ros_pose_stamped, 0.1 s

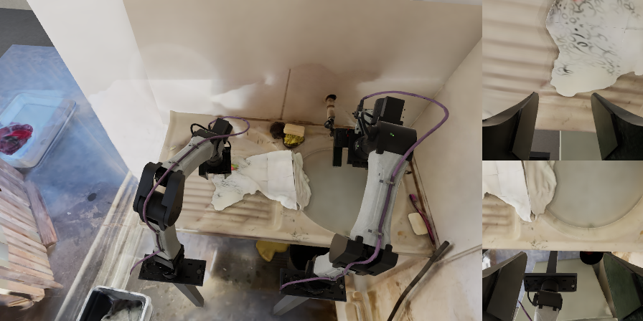R 275 -279 325, 49 -1 -87, 0 -100 1, 87. L 327 130 95, 27 3 -96, 14 -99 1, 60. Camera -185 7 998, 54 3 -84, 10 -100 2
right_pose: {position: {x: 0.2752, y: -0.2785, z: 0.3253}, orientation: {x: 0.968, y: 0.004, z: 0.253, w: 0.007}}
right_gripper: {position: 0.0870}
left_pose: {position: {x: 0.3269, y: 0.1295, z: 0.0946}, orientation: {x: -0.988, y: -0.071, z: -0.134, w: 0.004}}
left_gripper: {position: 0.0603}

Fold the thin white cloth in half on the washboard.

left_pose: {position: {x: 0.3264, y: 0.1255, z: 0.0820}, orientation: {x: -0.989, y: -0.078, z: -0.124, w: 0.013}}
left_gripper: {position: 0.0601}
